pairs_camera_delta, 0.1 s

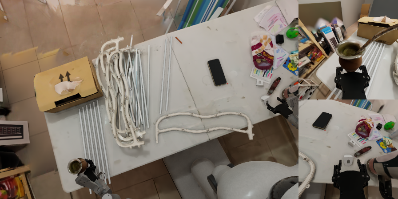R 730 18 1172, -23 -56 79, 88 -47 -8, 62. L -355 359 1078, -70 -44 55, 60 -79 14, 59. Camera 1231, 0 -19 -98

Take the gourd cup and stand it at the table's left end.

R: position x=+0 y=+0 z=+0 grip=+1 | L: position x=-54 y=+27 z=+22 rotation rx=-0.5 ry=-1.6 rz=-8.8 grip=-19
